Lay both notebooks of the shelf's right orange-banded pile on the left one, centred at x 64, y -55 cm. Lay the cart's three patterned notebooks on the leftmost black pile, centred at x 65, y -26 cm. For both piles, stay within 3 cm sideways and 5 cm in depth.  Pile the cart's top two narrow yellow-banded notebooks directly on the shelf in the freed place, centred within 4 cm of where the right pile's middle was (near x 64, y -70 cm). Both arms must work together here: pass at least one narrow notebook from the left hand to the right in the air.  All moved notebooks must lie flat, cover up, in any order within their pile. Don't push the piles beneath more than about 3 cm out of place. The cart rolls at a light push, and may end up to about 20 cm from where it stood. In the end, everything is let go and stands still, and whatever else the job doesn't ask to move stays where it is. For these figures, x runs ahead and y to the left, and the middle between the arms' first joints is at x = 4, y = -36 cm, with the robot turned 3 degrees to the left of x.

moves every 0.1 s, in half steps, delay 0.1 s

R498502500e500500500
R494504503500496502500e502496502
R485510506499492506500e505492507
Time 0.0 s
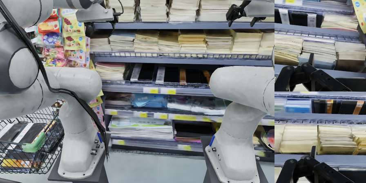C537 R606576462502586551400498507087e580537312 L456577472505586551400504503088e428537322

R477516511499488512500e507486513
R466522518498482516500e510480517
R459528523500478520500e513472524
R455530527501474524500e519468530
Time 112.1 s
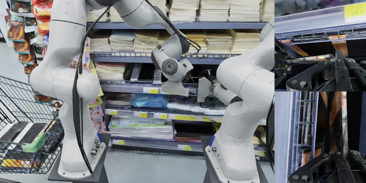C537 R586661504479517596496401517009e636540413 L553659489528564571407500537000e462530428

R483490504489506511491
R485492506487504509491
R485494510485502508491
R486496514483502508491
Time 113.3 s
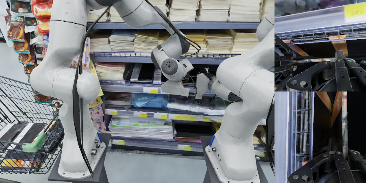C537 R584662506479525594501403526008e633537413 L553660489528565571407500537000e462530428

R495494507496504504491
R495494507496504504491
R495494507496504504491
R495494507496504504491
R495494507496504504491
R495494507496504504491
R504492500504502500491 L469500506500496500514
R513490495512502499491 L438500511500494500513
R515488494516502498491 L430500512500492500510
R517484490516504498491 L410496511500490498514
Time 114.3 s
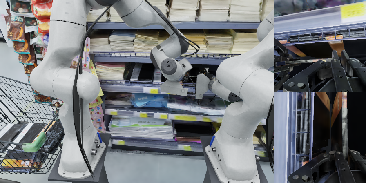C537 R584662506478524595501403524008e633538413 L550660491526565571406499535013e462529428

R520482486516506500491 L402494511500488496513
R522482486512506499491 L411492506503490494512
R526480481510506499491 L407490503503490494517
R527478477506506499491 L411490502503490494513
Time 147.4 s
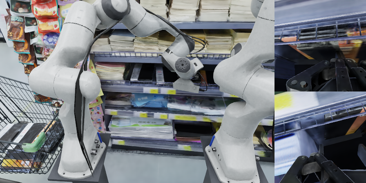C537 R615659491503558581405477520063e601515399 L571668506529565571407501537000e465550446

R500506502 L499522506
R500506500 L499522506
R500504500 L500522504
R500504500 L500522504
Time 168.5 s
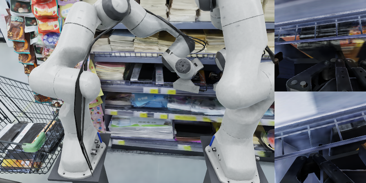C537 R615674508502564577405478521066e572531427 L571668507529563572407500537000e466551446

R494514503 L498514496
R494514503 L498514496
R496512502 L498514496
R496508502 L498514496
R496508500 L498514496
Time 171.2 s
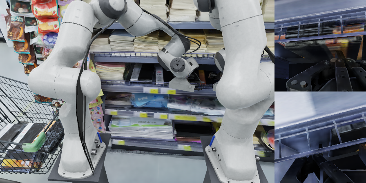C537 R615675509502564577405478521066e571531428 L565668510528564572407500537000e462549447

R496508498 L477514487
R496508498 L479518487
R496508498 L479524487
R496508498 L481524488
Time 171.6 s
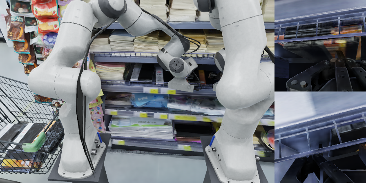C537 R615675509502564577405478521066e571531428 L564668510529563572407500537000e462549447

R496508498 L486524486
R496508498 L486524486
R496508498 L486524486
R496508498 L486524486
R496508498 L486524486
R496508498 L486524486
R496508498 L486524486
R496508498 L486524486
R496508498 L486524486
R496508498 L486524486
R496508498 L486524486
R496508498 L486524486
R496508498 L486524486
R496508498 L486524486
R494504497 L486524486
R490502497500498502500 L486524486
R484500496500496502493 L486524486
R478500497502496504493 L486524486
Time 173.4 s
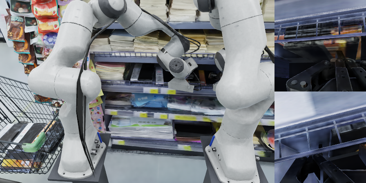C537 R615675509502564577405478521065e571531427 L564668510529563572407500537000e462549447

R472498497502496504492 L486524486
R468498496 L486524486
R468498496 L486524486
R470498494e489496493 L486524486
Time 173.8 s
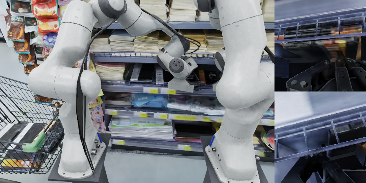C537 R614675509501564577405477521056e571531427 L564668510529563572407500537000e462549447

R500500500500500500500 L486524486
L486524486
R506500499 L486524486
R506500499 L486524486
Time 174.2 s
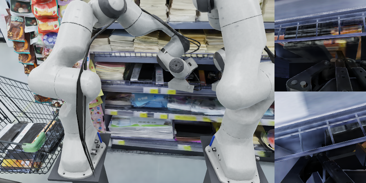C537 R613675509501564577405477520056e571532427 L564668510529563572407500537000e462549447

R506500499 L486524486
R509500493502500500500 L486524486
R512500487504498500500 L486524486
R512500485 L486524486
R510500481 L486524486
R504500482506498501500 L486524486
R498500482 L486524486
R498500482 L486524486
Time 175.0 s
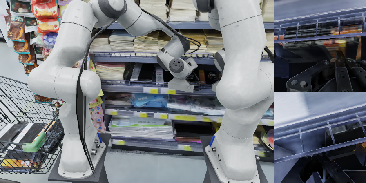C537 R613675509500563577405476520056e571532427 L564668510529563572407500537000e462549447

R492500483 L486524486
R486500484 L486524486
R486500484 L486524486
R486500484 L486524486
R488500484e487498494 L486524486
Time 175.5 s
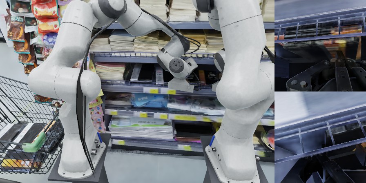C537 R613675509500563578405476519056e570532427 L564668510529563572407500537000e462549447

R490500485e487498494 L486524486
R490500485 L486524486
R492500485 L486524486
R492500485 L486524486
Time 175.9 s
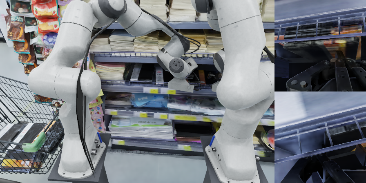C537 R612675509500563578405477519056e569532427 L564668510529563572407500537000e462549447

R495500487 L486524486
R497502490 L486524486
R499502492 L486524486
R499502494 L486524486
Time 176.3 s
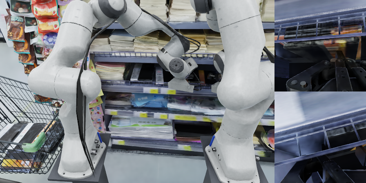C537 R611675508500562579405475519056e568532427 L564668510529563572407500537000e462549447

R499502494 L486524486
R498502496 L486524486
R498502496 L486524486
R498502496 L486524486
R498502496 L486524486
R498502496 L486524486
R498502496 L486524486
R498502496 L486524486
R498502496 L486524486
R492502497 L486524486
R488502501 L486524486
R488498501498498496500 L486524486
R488492501499498494500 L486524486
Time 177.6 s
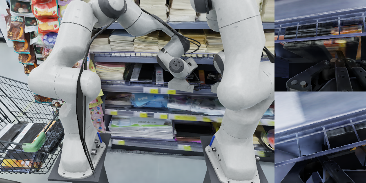C537 R611675508500561579405475519056e568532427 L564668510529563572407500537000e462549447

R486488500499496492500 L486524486
R486484502501494492500 L486524486
R485478504503494492500 L486524486
R485474506507492495500 L486524486
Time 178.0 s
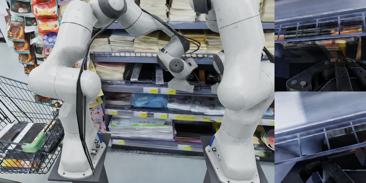C537 R611675507502562579404478519056e567532427 L564668510529563572407500537000e462549447

R483468508511492495500 L486524486
R482464512513490495500e500482480 L486524486
R480460514517488496500e502482480 L486524486
R480456516519486494500 L486524486
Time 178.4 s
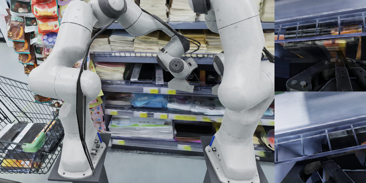C537 R611674505501560580403481516056e566532426 L564668510529563572407500537000e462549447

R478456518521484494495 L486524486
R476456517521484494495 L486524486
R474456519523484495500 L486524486
R470456519523482493500 L486524486
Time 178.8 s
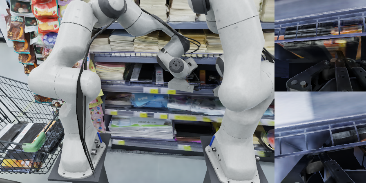C537 R611672504499555583402483510051e566531426 L564668510529563572407500537000e462549447

R470456519523482493500 L486524486
R468458518523482493500 L486524486
R470464519519486494500 L486524486
R471470521514488498500 L486524486
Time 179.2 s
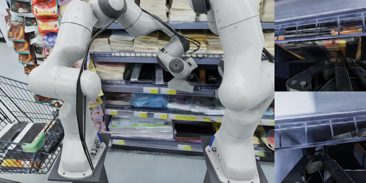C537 R611669504496548588401487503051e566531426 L564668510529563572407500537000e462549447

R473474521510490499500 L488524486
R473476521508492499500 L488524486
R473478523506492499500 L488524486
R473478523506492501500 L488524486
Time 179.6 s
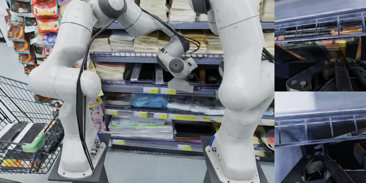C537 R610668504496546589401488501051e566531426 L564668510529563572407500537000e462549447

R475480521506494501500 L488524486
R475480521506494501500 L488524486
R476480519506494501500 L488524486
R476482519506494503500 L488524486
R476482519506494503500 L488524486
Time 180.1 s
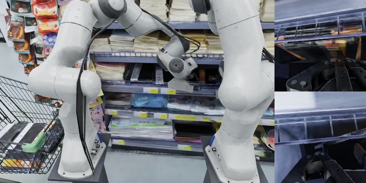C537 R610668504495546589401488501051e566531426 L564668510529563572407500537000e462549447

R476482519504494502500 L488524486
R476484517504494502500 L488524486
R476484517504494502500 L488524486
R476484517504494502500 L488524486
R476484517504494502500 L488524486
R476484517504494502500 L488524486
R476484517504494502500 L488524486
R476484517504494502500 L488524486
R476484517504494502500 L488524486
R476484517504494502500 L488524486
R478478518507494509500 L488524486
R478470516510494515500 L488524486
R478466514511494523500 L488524486
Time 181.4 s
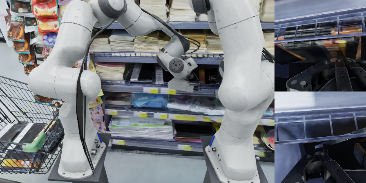C537 R610667505495544589401488500051e567531426 L564668510529563572407500537000e462549447

R480466512511494527500 L488524486
R483468510511494529500 L488524486
R483468510509492529500 L488524486
R483468508509492529500e551482492 L488524486
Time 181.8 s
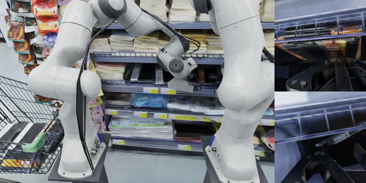C537 R610665505491539591402479499051e568531426 L564668510529563572407500537000e462549447

R483470508509494527500e553482492 L488524486
R483468508509494527500 L488524486
R483468508509494527500 L488524486
R483470508507494523500 L488524486
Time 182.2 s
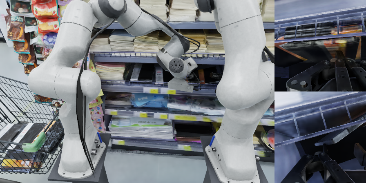C537 R609663505486535593405470497051e572531427 L564668510529563572407500537000e462549447

R485476510504494517500 L488524486
R485480510503496512500 L488524486
R485482510503496510500 L488524486
R485482510503496508500 L488524486
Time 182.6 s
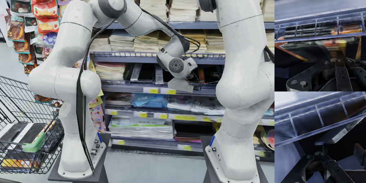C537 R609662505484533593406465496051e574531427 L564668510529563572407500537000e462549447

R485482508503496508500 L488524486
R485484508501496506500 L488524486
R487486507501496506500 L488524486
R489490505500496504500 L488524486
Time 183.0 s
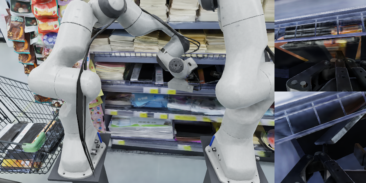C537 R609660506483531593407463495051e575530427 L564668510529563572407500537000e462549447

R492496503 L490524485
R492498503 L490524485
R494502503 L490524485
R494504503 L490524485
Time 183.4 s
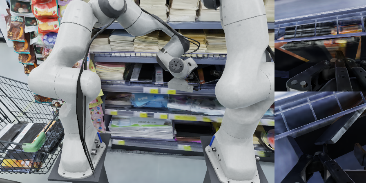C537 R608659506481531593408462494051e577529426 L564668510529563572407500537000e462549447

R494504503 L490524485
R494504503 L490524485
R494504503 L490524485
R494504503 L490524485
R494504503 L490524485
R494504503 L490524485
R494504503 L490524485
R490508503 L490524485
R485512504 L490524485
R488506503502498514500 L490524485
R488502503505496527500 L490524485
R490500503508494537500 L490524485
R490502501509492541500e533536542 L490524485
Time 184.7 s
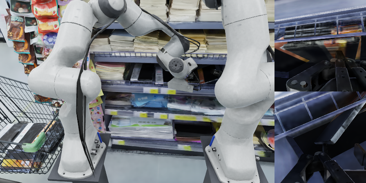C537 R608658506480527594411455494051e578529426 L564668510529563572407500537000e462549447

R492508499510492537500e531542546 L490524485
R496514500508494533500 L490524485
R500518500509494527500 L490524485
R522516503509500523500 L490524485
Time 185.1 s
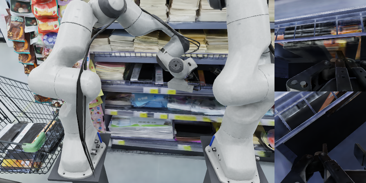C537 R604655505472517594421440487051e583531429 L564668510529563572407500537000e462549447

R540514505510502521500 L490524485
R550514506510502521500 L490524485
R550514506511508509500 L490524485
R546516505514514498500 L490524485
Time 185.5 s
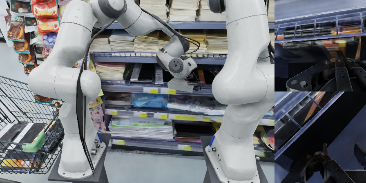C537 R601654504466506594432430480051e586536434 L564668510529563572407500537000e462549447

R542516505516518488495 L492524485
R539516507516524482495e517532526 L492524485
R540514505517528478500e522524519 L492524485
R544512501515530478500 L492524485
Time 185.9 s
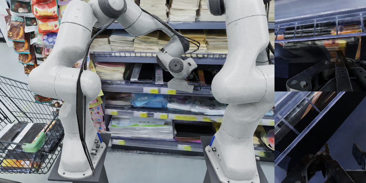C537 R600653505469500595432431477046e587539436 L564668510529563572407500537000e462549447

R549510498515532478500 L492524485
R549510494513534477500 L492524485
R545510493513534477500e539518511 L492524485
R543514491513532479500e549522512 L490524485
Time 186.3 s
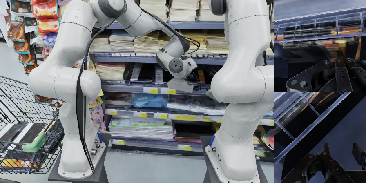C537 R599652506477494597427436479046e589539437 L564668510529563572407500537000e462549447

R550512490515534480500 L492524485
R556510490514536482500 L492524485
R554518490508530483500e536530516 L492524485
R546526489504522486500e528526515 L490524485
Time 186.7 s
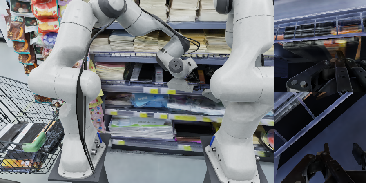C537 R598650506487487598421441482046e594540437 L564668510529563572407500537000e462549447

R548526488499518488500 L492524485
R554526488499516490500 L492524485
R550526490497514490500 L492524485
R546528489497514490500 L492524485
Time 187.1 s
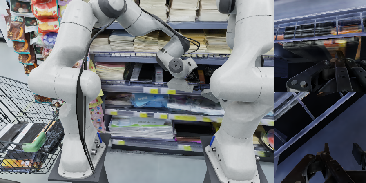C537 R599650506490485598420443483046e597541437 L564668510529563572407500537000e462549447

R539526491497512492500 L492524485
R529520495499508494500 L490524485
R516512500 L492524485
R508504503 L492524485
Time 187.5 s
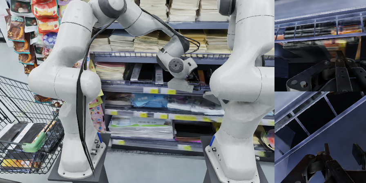C537 R604653504495487599417445488046e598543439 L564668510529563572407500537000e462549447

R503498506 L492524485
R499496506 L492524485
R496496504 L492524485
R494498501 L492524485
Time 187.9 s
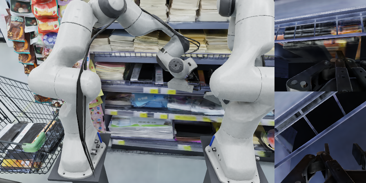C537 R605654505495486599416446489046e598544439 L564668510529563572407500537000e462549447

R494500501 L492524485
R494500499 L492524485
R496500500 L492524485
L492524485
L492524485
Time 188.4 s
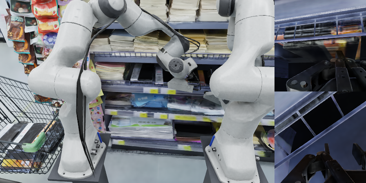C537 R604654505494486599416446488046e598544439 L564668510529563572407500537000e462549447

L492524485
L492524485
R515504492486492496500 L492524485
R530508483473484491500 L492524485
R535510480463480486500 L492524485
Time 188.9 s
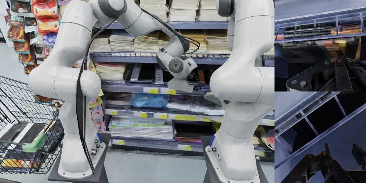C537 R605655505493489599416447488046e597543438 L564668510529563572407500537000e462549447

R536502482460482483500e505412420 L492524485
R524500487458486479507e496408413 L490524485
R509504491456490477507 L492524485
R499508492457492475507 L492524485
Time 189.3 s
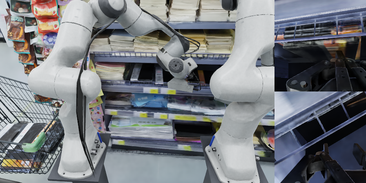C537 R612659503486511598412453493051e597535431 L564668510529563572407500537000e462549447

R493512493457492473500 L492524485
R494520499455494474500 L490524485
R501528506455498474500 L492524485
R506534515456504477500 L492524485
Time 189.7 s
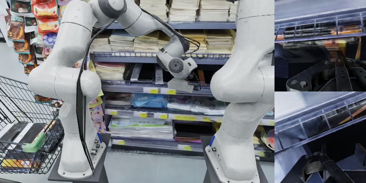C537 R612664502488536593407462502055e592526423 L564668510529563572407500537000e462549447

R510536519460508479500 L492524485
R508530517470506484500 L492524485
R504528517477506487500 L492524485
R506528515481506492500e474514519 L492524485
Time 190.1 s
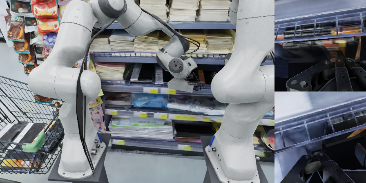C537 R613668504494553585405471512055e588524420 L564668510529563572407500537000e462549447

R507530513485506494500e475516523 L492524485
R505532513487504494500 L492524485
R507532513488506497500 L492524485
R509532513488506497500 L492524485
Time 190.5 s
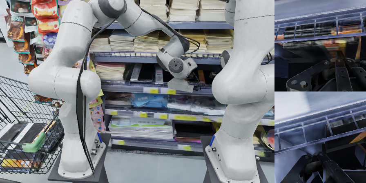C537 R613670506497558581405474515055e585525422 L564668510529563572407500537000e462549447

R511524511490506497500 L492524485
R509522509492504497500 L492524485
R505522507 L492524485
R505520505e484516518 L492524485
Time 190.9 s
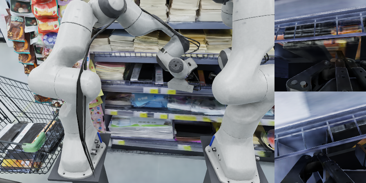C537 R613673507500561579405476518055e583527424 L564668510529563572407500537000e462549447

R505516505e486514516 L492524485
R505512505 L492524485
R505510507 L492524485
R507508505 L492524485
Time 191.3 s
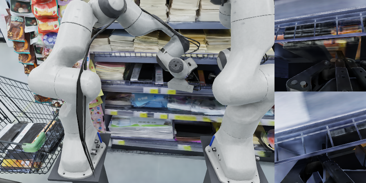C537 R612674507500562579405476519055e582528425 L564668510529563572407500537000e462549447

R509506505 L492524485
R508506503 L492524485
R506506503 L492524485
R502504500 L492524485
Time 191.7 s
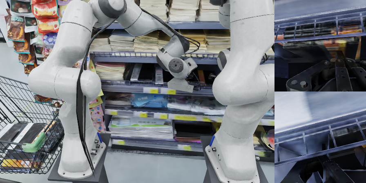C537 R613675507500562578405476519055e582528426 L564668510529563572407500537000e462549447

L492524485
L492524485
R498504498 L492524485
R498504498 L492524485
R498504498 L492524485
R498504498 L492524485
R498504498 L492524485
R498504498 L492524485
R498504498 L492524485
R490502499 L492524485
R484500502 L492524485
R475500503 L492524485
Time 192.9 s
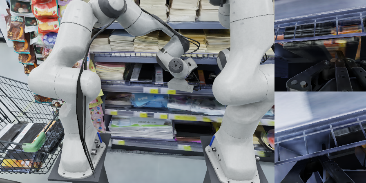C537 R613675508501562578405476520055e581528426 L564668510529563572407500537000e462549447

R468500502 L492524485
R468500502 L492524485
R470500500 L492524485
R476496499502494498500e480500496 L492524485
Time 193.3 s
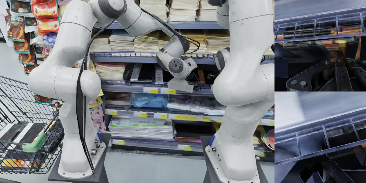C537 R611675508502562578405476521055e580529426 L564668510529563572407500537000e462549447

R480494498502492496500e479498493 L492524485
R481484492505488491500 L492524485
R481474488509486489500 L492524485
R482468484511484489500 L492524485
